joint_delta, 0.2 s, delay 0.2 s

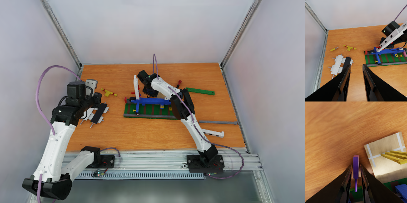R joints 37 147 129 -59 14 60, 458 -6 15, 31 -6 -95, -40 -92 -7, 18. L joints -8 51 63 -52 0 0, 265 269 282, 75 -10 -65, -14 -99 0, 27. Camera -173 -9 944, 52 0 -85, 0 -100 0

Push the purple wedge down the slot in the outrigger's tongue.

R502498500498504501482 L499501502501499500501
